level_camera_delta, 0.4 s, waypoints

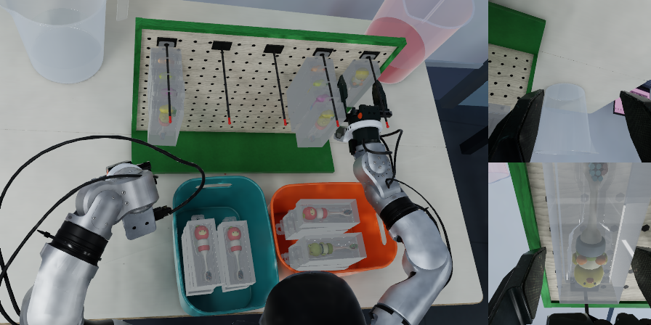R 390 704 515, -7 -9 99, -100 1 -7, 65. L -40 764 298, -20 89 42, -90 -1 -43, 61. Camera 978, 21 89 41, 97 -23 0

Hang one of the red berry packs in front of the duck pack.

R501500485498500499503 L500500500500500500499
